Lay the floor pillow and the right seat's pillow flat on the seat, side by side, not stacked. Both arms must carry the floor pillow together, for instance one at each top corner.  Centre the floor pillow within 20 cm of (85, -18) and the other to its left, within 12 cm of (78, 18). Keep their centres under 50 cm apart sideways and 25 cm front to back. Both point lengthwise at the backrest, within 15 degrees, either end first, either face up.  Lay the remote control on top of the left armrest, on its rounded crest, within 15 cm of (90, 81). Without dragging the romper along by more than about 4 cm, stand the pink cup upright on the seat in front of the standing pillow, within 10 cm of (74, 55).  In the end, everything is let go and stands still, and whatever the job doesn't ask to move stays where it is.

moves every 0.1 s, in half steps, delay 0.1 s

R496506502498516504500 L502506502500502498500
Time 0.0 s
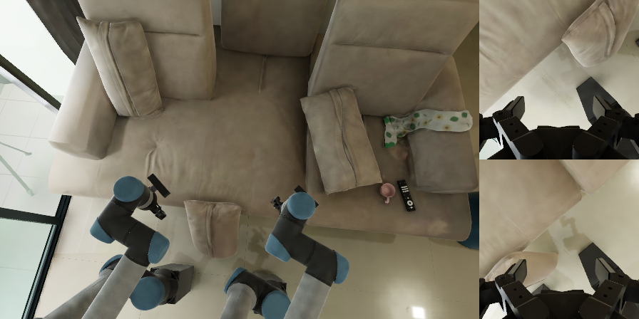C571 R544757280500600502568501426085 L418760290498600498568500427085

R491514505497532506500 L504512504499506494500
R487518507495544510500 L504518504499508492500
R485520504495546510500 L504520502497508492500
R485520504493546509500 L504520502499508494500
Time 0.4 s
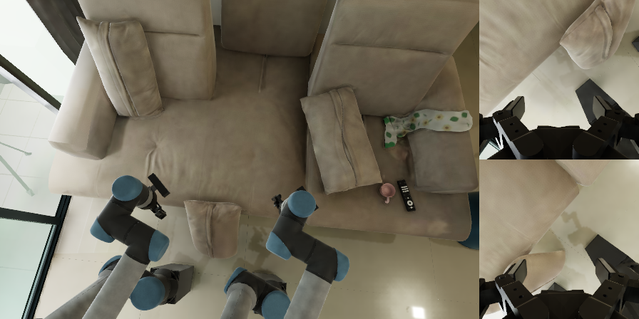C571 R543759281497600500552502415085 L419761291502600498566497425085

R485522504495546510500 L504520502497508494500
R487522505493544509500 L502522502497508494500
R485522504493544509500 L502524502497508494500
R485522504491544507500 L502524502499508494500
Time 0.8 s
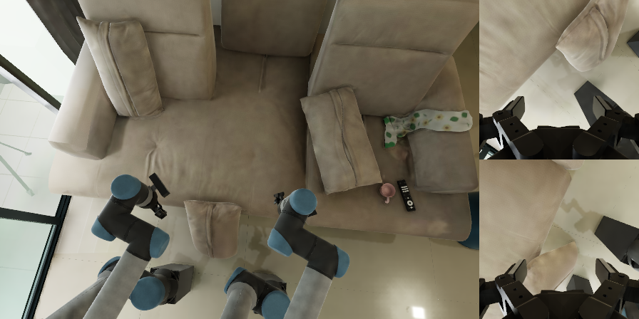C571 R540762282491600499526501403085 L420764292506600497561494421085

R485522504491544507500 L504522502497508492500
R486522502491544509500 L504522502497506492500
R486522502489544509500 L504522502497508494500
R486522502489544509500 L502524502499508494500
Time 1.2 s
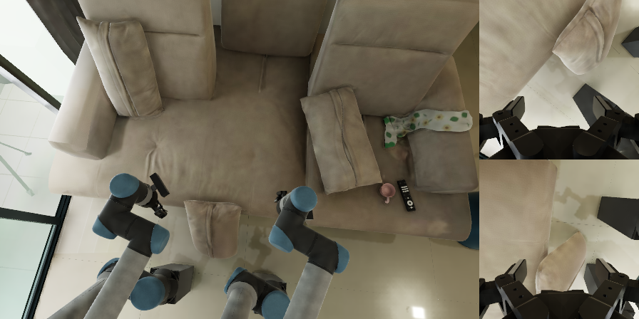C571 R538765283486599497499497400085 L421767293511599496557490419085

R485522504489544509500 L502524502497508494500
R485522504489544509500 L502524502497506492500
R485522504487544507500 L504522502497508494500
R486522502485544506500 L502522500497508494500
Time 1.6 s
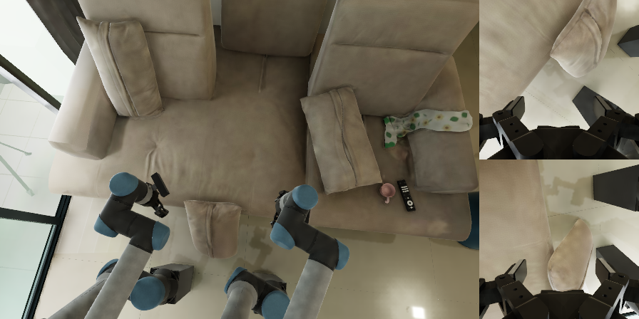C571 R536768285480598496472490405085 L422770294515599495553487416085

R486522502485544506500 L502522500497508494500
R486522502485544508500 L502524500497508492500
R485522504485544506500 L504524502497508492500
R485522504485544506500 L504522502497508494500
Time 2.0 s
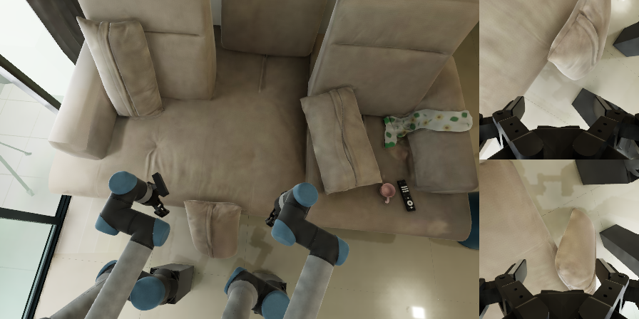C571 R534771286475597494447481417085 L423773295520598493547484413085

R486524502485544506500 L502522502497508494500
R486524502483542506500 L502522500497508494500
R486522502483542506500 L502524500497508492500
R485522504481542506500 L504522500497506492500
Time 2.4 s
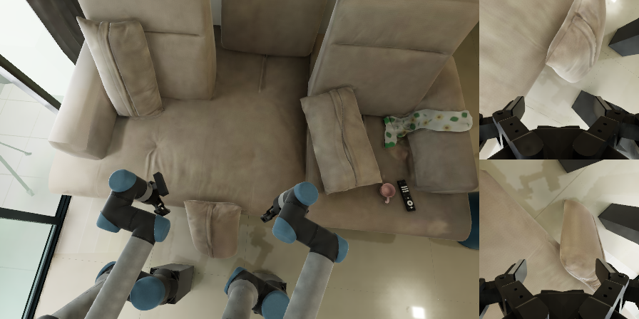C571 R531775287469595493428472436085 L423776296524597491542481411085

R485522504481544506500 L502522502499506492500
R485522504481542506500 L502522502499508494500
R486522502481542506500 L502524500497508494500
R486522502481542506500 L504524500497508494500
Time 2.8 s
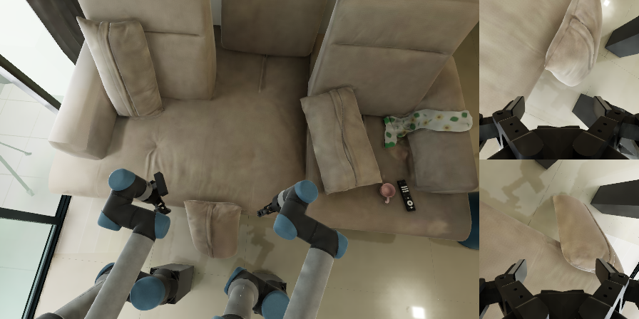C571 R529778288464593491415464461085 L424778297528595490537479409085

R486522502479542506500 L504524500497508492500
R485522504479542506500 L502522500497508494500
R485522504477540506500 L502522500497508494500
R486522502477540506500 L502522500497508494500
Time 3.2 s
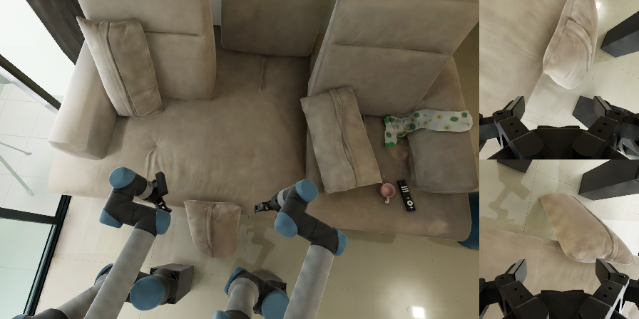C571 R527781289459591490410458489085 L425781298532594487531477408085

R486520502477540506500 L504522502497508492500
R486520502477540506500 L502522502497508492500
R485522504477540506500 L502522500497506492500
R486522502475540503500 L502522500499508494500
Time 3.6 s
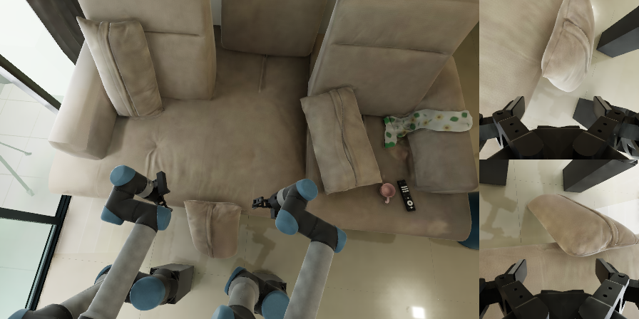C571 R524785290453587489413456521085 L426785299536592484524474407085

R488522503473540503500 L504522500497508494500
R488520503473540503500 L504522502497508494500
R485522504473538505500 L504520500497506492500
R485520504473538505500 L502520502499508492500
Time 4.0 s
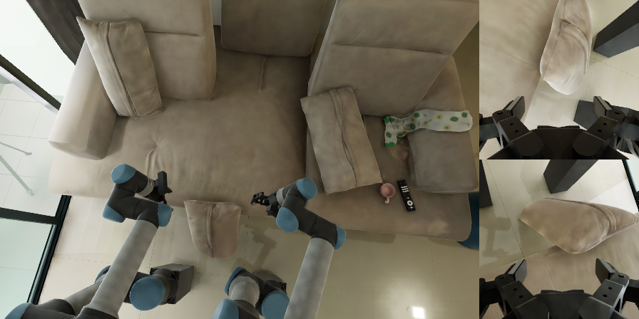C571 R522788291449585488421459545085 L427787299539590482520473406085

R486522502473538505500 L502520500499508492500
R486520502473538503500 L502522500497508492500
R486522502473538503500 L504520500497506492500
R485520504471536505500 L504520502497508494500
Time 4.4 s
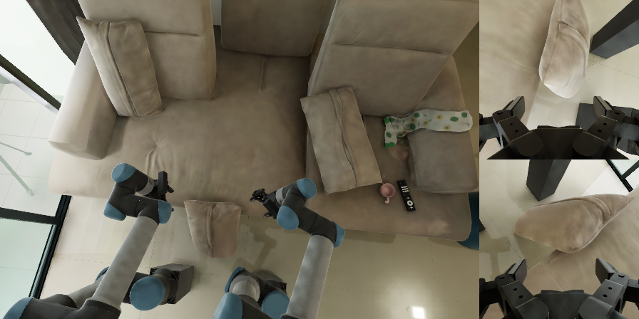C571 R520791293444582487437468571085 L428791300543588479513471405085

R486522502469536505500 L504520502497508494500
R486520502469536505500 L504520502497508494500
R486520502470536503500 L504520502497508492500
R483520504470536503500 L504518504499508492500
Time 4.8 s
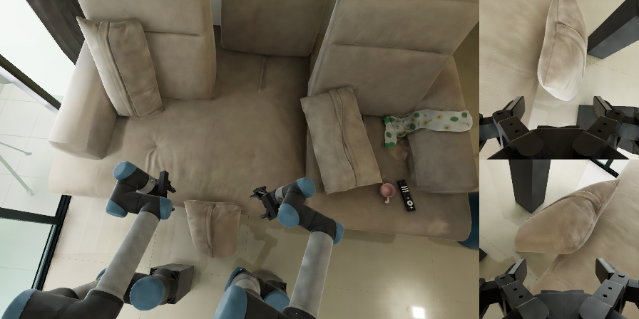C571 R518794293439578486454479586085 L428793301545586476507470405085

R486520502472534503500 L502518504499508492500
R490514501480522502500 L500512502498504496500
R490514499482520502500 L502512500498504496500
R490514501480520502500 L502510500498504496500
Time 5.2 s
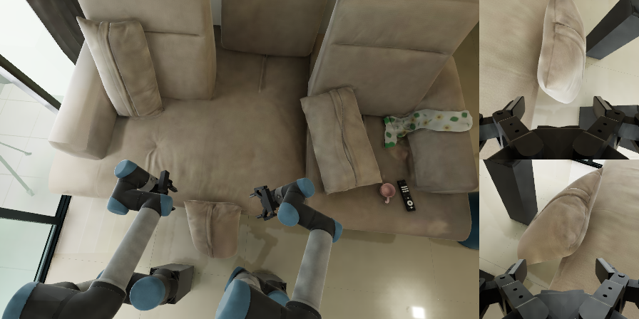C571 R516797295436575486471493596085 L429796302548584474502469405085

R490514501479522504500 L502512500499506494500
R490512501479518504500 L502512500498504496500
R490512501482518502500 L502512500498504496500
R490512501482518502500 L502512500
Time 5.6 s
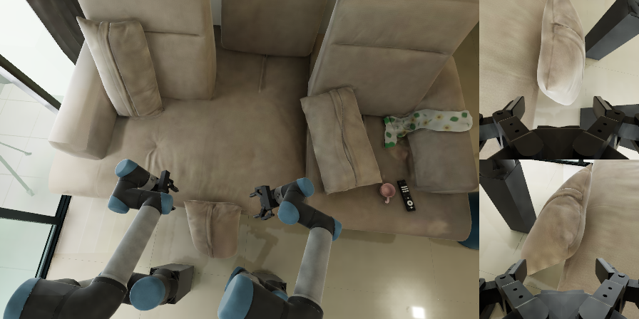C571 R514799295433573485483504598085 L429797302550582472498469405085

R492510499484516502500 L500510500498504496500
R492510499486514502500 L500510500
R494510499486512500500 L500510500496504496500
R494508499488512501500 L502510498
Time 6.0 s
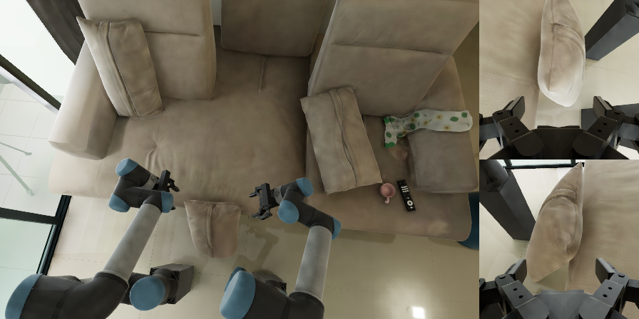C571 R513800296431571485492513599085 L430799303551581471496469405085

R494508499488510501500 L502508498
R494506499490510503500 L500508498498502498500
R496508500490508501500 L500508498
R496506498492506501500 L500506498
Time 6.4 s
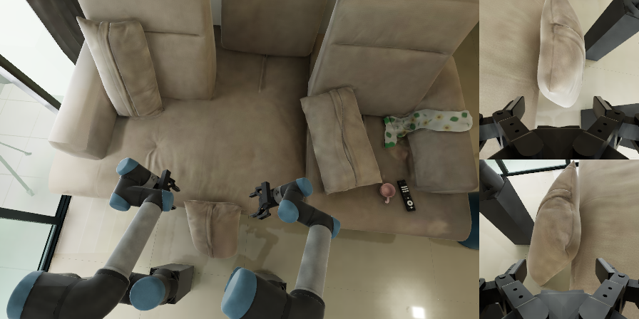C571 R513801296430570485498519598085 L430800303551580470494468405085

R496506498492506501500 L500506498500502498500
R494506499492508501500 L500506498
R494506499490510501500 L502508498
R494506499490508501500 L500508498498502498500
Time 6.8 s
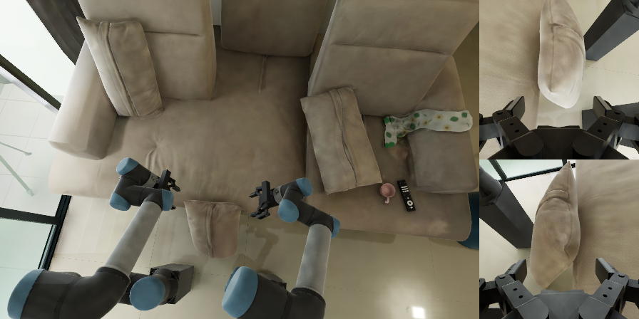C571 R512802296429569485503524597085 L430800303552580470492469405085

R496506498492508503500 L500508498
R496506498492508501500 L500508496
R496506498492508501500 L502508496496502500500
R494506499490508501500 L502508496
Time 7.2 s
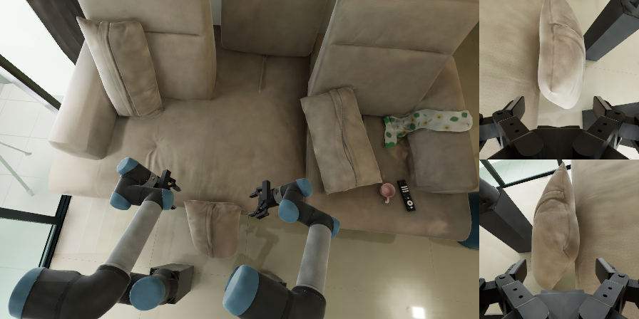C571 R512803296428568485508529595085 L430801303553579469491469405085

R494506497492506501500 L502506498
R496504498 L500504498
R498502498 L500504496
R498502498 L500504496
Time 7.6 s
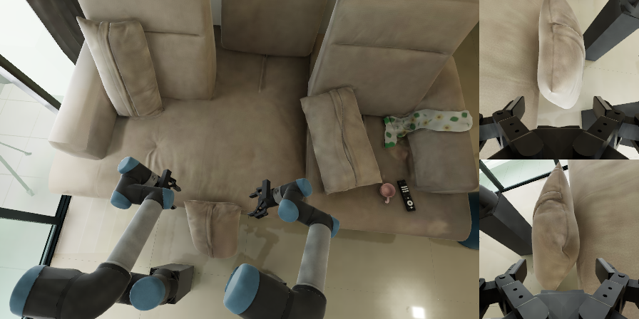C571 R511803297427567485511532594085 L430801304552579468490468406085

R498502498 L500502496
hold
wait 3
R490510497 L507510495
R482518496 L513520491
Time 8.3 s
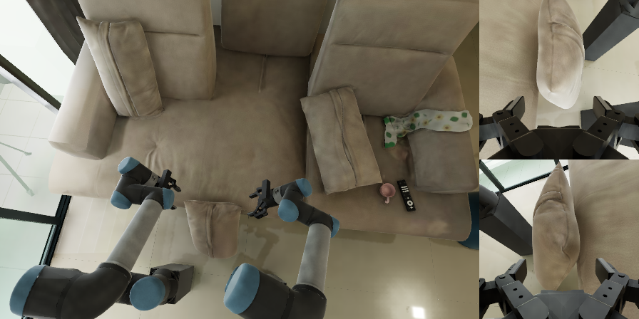C571 R511803296427567485511532594085 L430802303552579467490467406085

R476524495 L517528490
R480520496 L513526491
R480520496 L513526491
R478520496 L515526490
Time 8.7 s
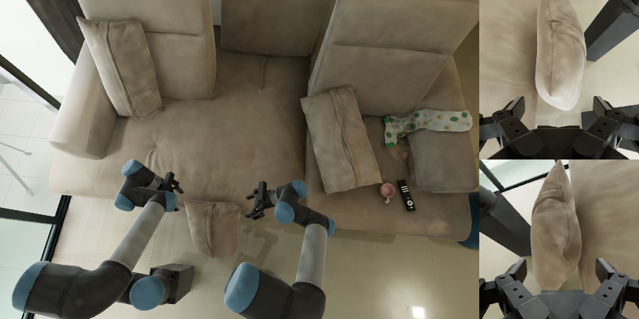C571 R507807296427567485510533594085 L433806302552579467490467406085

R476522495 L517528490
R480520496 L515524490
R480520498 L513524489
R478520498 L515524490
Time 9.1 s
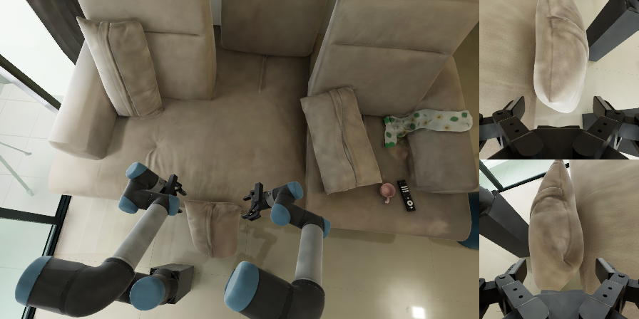C571 R503811295427567485510533594085 L436811300552579467490467406085

R474522495 L517528488
R478518496 L515524490
R478518496 L515524490
R478520498 L515526490
